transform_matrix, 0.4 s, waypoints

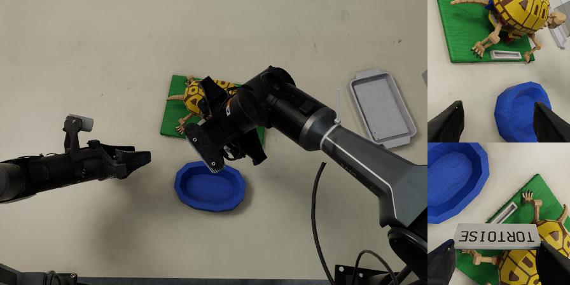R 278 -7 148, 13 28 -95, 77 58 28, 69. L 254 152 85, 35 -79 -50, -38 -61 69, 58. Camera 7 -7 865, 33 1 -94, 0 -100 -1
right matrix: -0.628 0.767 0.134 0.278 0.767 0.579 0.278 -0.007 0.136 0.277 -0.951 0.148; gripper: 0.069
left matrix: 0.853 -0.385 0.352 0.254 0.050 -0.612 -0.789 0.152 0.519 0.691 -0.503 0.085; gripper: 0.058

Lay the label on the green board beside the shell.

right matrix: -0.926 0.303 0.227 0.315 0.311 0.950 0.002 0.007 -0.215 0.073 -0.974 0.083; gripper: 0.062
left matrix: 0.853 -0.385 0.352 0.254 0.049 -0.612 -0.790 0.152 0.519 0.691 -0.503 0.085; gripper: 0.060
